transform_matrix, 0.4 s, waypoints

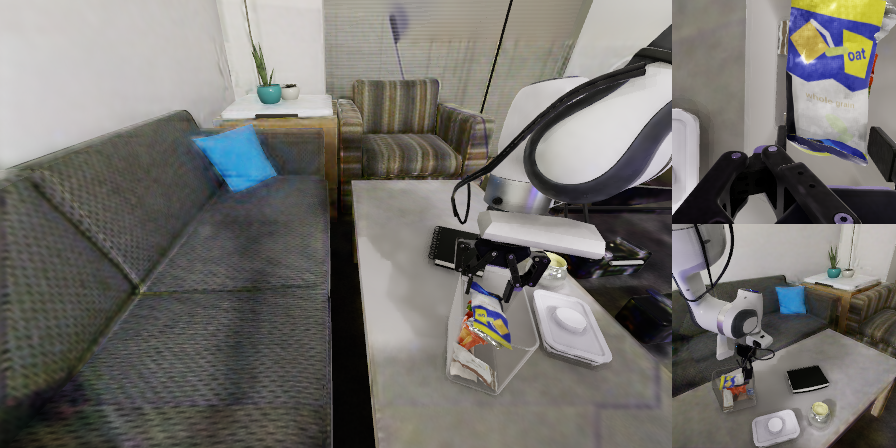R 562 149 127, -16 9 -98, 50 86 -1, 63. Camera 274 480 508, 82 -14 -55, -18 -98 -1
matrix: -0.850 0.503 -0.159 0.562 0.496 0.864 0.086 0.149 0.180 -0.006 -0.984 0.127; gripper: 0.063

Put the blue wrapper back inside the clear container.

matrix: -0.851 0.501 -0.159 0.558 0.493 0.866 0.085 0.147 0.180 -0.006 -0.984 0.185; gripper: 0.064
